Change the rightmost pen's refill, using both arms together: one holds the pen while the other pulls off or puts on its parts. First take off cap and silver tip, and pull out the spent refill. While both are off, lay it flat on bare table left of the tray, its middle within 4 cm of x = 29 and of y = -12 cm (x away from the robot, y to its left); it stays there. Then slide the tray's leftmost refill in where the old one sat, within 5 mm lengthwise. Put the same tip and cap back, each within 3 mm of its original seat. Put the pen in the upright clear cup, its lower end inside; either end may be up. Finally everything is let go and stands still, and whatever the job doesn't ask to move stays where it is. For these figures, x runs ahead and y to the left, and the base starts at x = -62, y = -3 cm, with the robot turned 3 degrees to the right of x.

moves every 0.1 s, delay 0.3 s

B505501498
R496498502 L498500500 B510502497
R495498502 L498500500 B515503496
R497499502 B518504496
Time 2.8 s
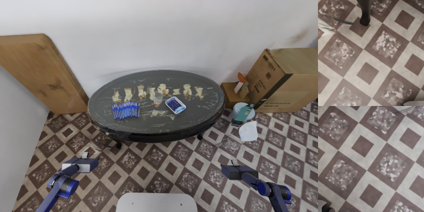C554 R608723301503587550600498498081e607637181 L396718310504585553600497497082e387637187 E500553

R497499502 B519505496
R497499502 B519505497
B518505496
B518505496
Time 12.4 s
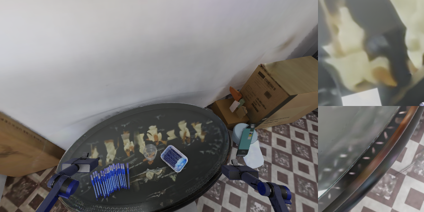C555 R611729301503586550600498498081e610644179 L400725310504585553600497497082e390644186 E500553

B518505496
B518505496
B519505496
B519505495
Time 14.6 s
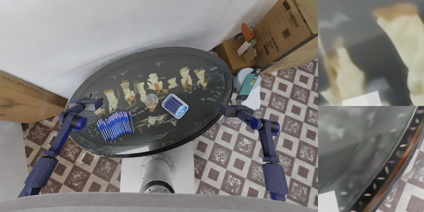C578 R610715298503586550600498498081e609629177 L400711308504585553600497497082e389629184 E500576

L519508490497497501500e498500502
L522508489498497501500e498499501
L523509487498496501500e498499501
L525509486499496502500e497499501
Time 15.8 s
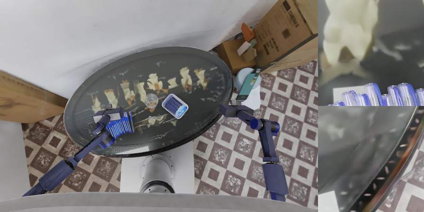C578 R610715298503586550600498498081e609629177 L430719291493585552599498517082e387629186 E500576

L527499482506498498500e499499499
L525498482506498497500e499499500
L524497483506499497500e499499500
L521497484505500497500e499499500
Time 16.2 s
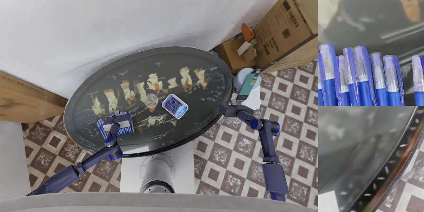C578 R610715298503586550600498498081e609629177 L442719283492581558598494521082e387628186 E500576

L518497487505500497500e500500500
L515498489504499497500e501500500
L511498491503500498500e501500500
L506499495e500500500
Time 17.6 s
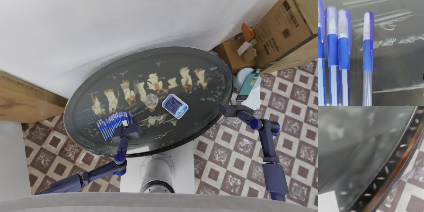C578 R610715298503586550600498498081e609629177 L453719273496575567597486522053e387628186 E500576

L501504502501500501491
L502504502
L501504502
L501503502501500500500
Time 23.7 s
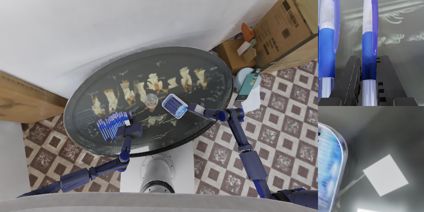C578 R548719287477595522585531458081e601632193 L455728276495570571597485521009e392630192 E500576

R458492477490508501500e493500519
R463491477491507499500e492500519
R468491477491507497500e492499519
R472491478492508496500e492499519
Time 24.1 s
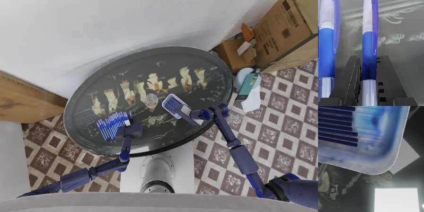C578 R531716279475596511578527444081e598633200 L455728276495570571597485521009e392630192 E500576

R477492480494508495500e494499518
R483493481495507495500e495498517
R487493483496507494500e495498516
R490493484497507493500e495498516
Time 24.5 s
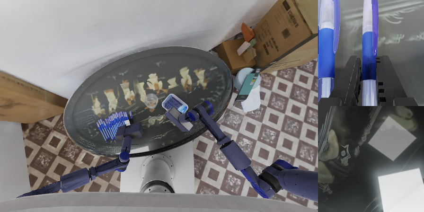C578 R519713269481598502571515431081e595632208 L455728276495570571597485521009e392630192 E500576

R492494487499507494500e495498514
R496495489500506494500e496498513
R498496491500505494500e497498512
R499496493500505495500e496498511
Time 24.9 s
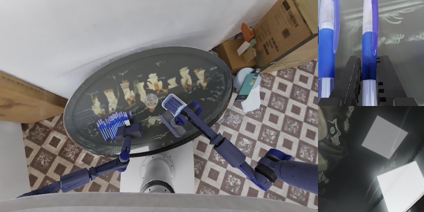C578 R514710263490599499563505423081e593632215 L455728276495570571597485521009e392630192 E500576

R500496495501505496500e497498509
R500497496501503496500e498498507
R500498497501502497500e497499506
Re499499503
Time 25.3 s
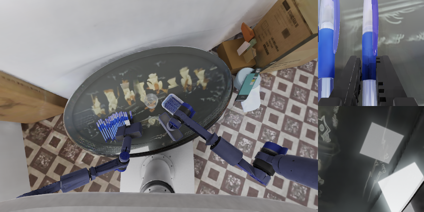C578 R514709259497600499557501418081e592631219 L455728276495570571597485521009e392630192 E500576

Re500500501
hold
hold
hold
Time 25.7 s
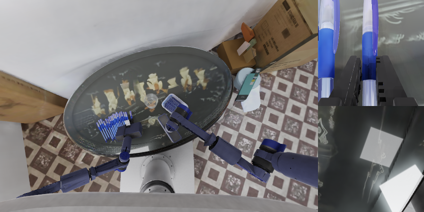C578 R513708258500600500555500417081e592630220 L455728276495570571597485521009e392630192 E500576

hold
R498501500500499500460 L500495499
R496502500500497500460 L499489498
R495501500500497500460 L499486498
R496501501500498500467 L499489497
R494501500500497500480 L504492496500502499491
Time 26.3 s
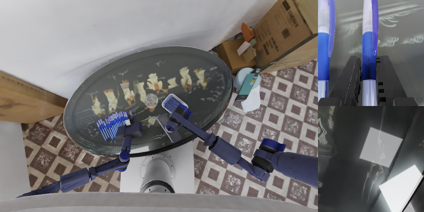C578 R513709258500600500557499418053e591630221 L456725277496570571597484521009e391630191 E500576

R493502500500495500490 L509493494500505498491
R494501500500496500495 L508495495499504499491
R495501500500497500500 L508497494499505498491
R495501499500497500500 L511498492499507496491
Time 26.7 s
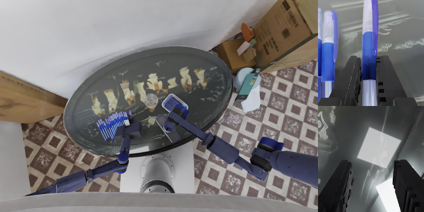C578 R511709258501600500561499421023e590630222 L457721275499570571597483518009e389629189 E500576

R495501500500497500500 L511499491499508496491
R495501500 L510498493500507497491
R495501500500497500500 L509498494500507497491
R495501500500497500500 L511499492499507497491
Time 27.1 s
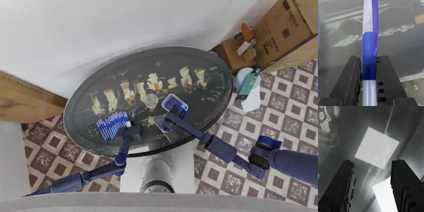C578 R509710258501600499564499424022e588630223 L461720272508571570597479509009e385628188 E500576

R496501500500497500500 L511499492499507497491
R496501500500497500500 L512499492499508497491
R497501500 L506500495500505498491
R497501500500498500500 L507499496500504498491
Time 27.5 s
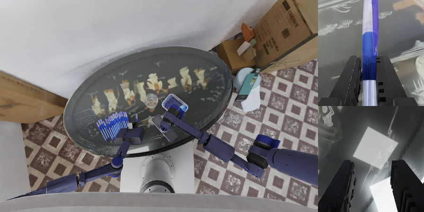C578 R507710258501600499568499426022e586629224 L466720269519571568597475500009e381628188 E500576

R496501500500497500500 L511498495499507497491
R495501500500497500500 L513498494499508496491
R495501500500497500500 L511498494499507497491
R495501500500497500500 L511498493499507497491
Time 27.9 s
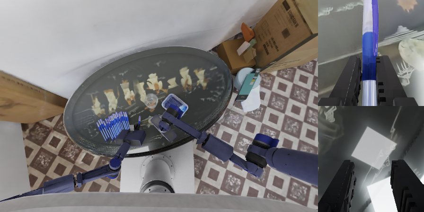C578 R506711258501600499570499429022e585629225 L470719266528571565595471491009e378627189 E500576

R495501500500497500500 L511499493499507497491
R496502500 L511499492500508497491
R496502501500497500500 L512498492500508496491
R497500500 L506499496500504498491
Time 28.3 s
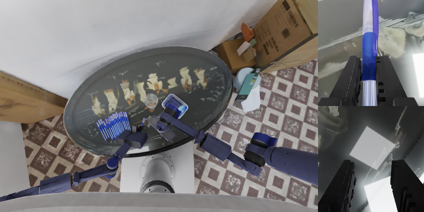C578 R504711258501600499573499432022e584628226 L475719263538570560592466481009e375627191 E500576

R497500500 L506499496499504498491
R496501500500498501500 L511499493499507497491
R495501500500497501500 L512498493500508497491
R496501500500497500500 L511498493499507497491
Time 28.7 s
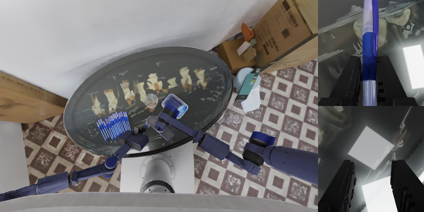C578 R503712258501600499575499434022e582628227 L478718260546569556589462474009e372626193 E500576

R497501500 L506500495499504498491
R497501500500498500500 L506500496500504498491
R497501500 L508500494500505497491
R496501500500498500500 L507500495500505498491
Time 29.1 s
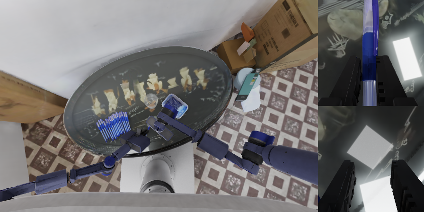C578 R501712258501600499577499437022e581628227 L483717257554567551584458466009e371626195 E500576

R497501500 L507500495499505498491
R497500500500498500500 L506500495499505498491
R497500500 L505500496500504498491
L503501498
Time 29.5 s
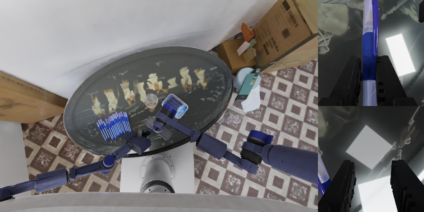C578 R500713258501600499579499439022e580627228 L486717255560566546580455460009e370626196 E500576

L503500497500502499491
L504499497499503499491
L504500497499503499491
L504500498500502499491
